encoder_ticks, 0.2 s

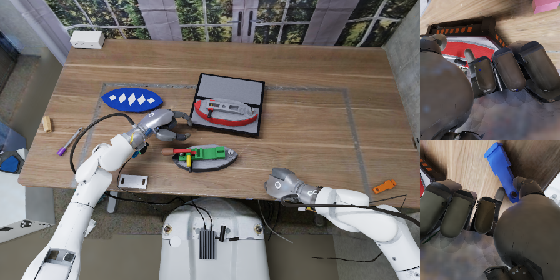R joints -90 -47 13 -131 -95 50 6, 335 -237 20, 42 -33 -85, -62 -79 0, 16, tips -63 -151 225, -63 -177 225, -31 -144 132, -12 -150 119, 3 -158 114. L joints 54 28 11 -86 28 -28 -19, 521 79 87, -3 -68 -73, 100 -7 2, 32, tips -68 144 222, -67 186 222, -29 146 128, -12 151 120, 5 160 111. Camera 121 -9 855, 42 1 -91, 0 -100 -2
1023,1510,2191,561,970,2616,2121,16,-63,-151,225,-63,-177,225,-31,-144,132,-12,-150,119,3,-158,114,2666,2368,2171,1068,2365,1724,1833,32,-68,144,222,-67,186,222,-29,146,128,-12,151,120,5,160,111

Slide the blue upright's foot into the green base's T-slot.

1073,1520,2216,555,1134,2655,2214,0,-63,-151,225,-63,-177,225,-31,-144,132,-12,-150,120,3,-158,114,2668,2392,2153,1074,2338,1707,1820,30,-69,143,222,-67,187,222,-29,146,128,-12,151,121,5,160,111
